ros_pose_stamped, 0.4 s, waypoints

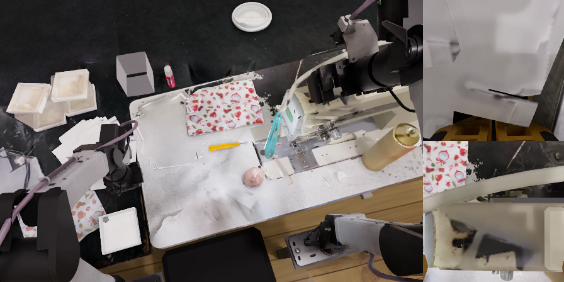R 278 -315 301, 47 0 -88, 1 -100 0, 94. L 294 211 -11, 4 1 -100, 5 -100 -1, 1. Camera 5 -2 780, 41 -5 -91, -25 -97 -5
right_pose: {position: {x: 0.2784, y: -0.3147, z: 0.3011}, orientation: {x: 0.970, y: 0.004, z: 0.243, w: 0.001}}
right_gripper: {position: 0.0939}
left_pose: {position: {x: 0.2938, y: 0.2112, z: -0.0106}, orientation: {x: -1.000, y: -0.023, z: -0.018, w: 0.007}}
left_gripper: {position: 0.0012}

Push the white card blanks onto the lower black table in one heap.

right_pose: {position: {x: 0.2784, y: -0.3147, z: 0.3013}, orientation: {x: 0.970, y: 0.004, z: 0.244, w: 0.001}}
right_gripper: {position: 0.0940}
left_pose: {position: {x: 0.3484, y: 0.2224, z: -0.0078}, orientation: {x: -0.999, y: -0.021, z: -0.023, w: 0.005}}
left_gripper: {position: 0.0011}
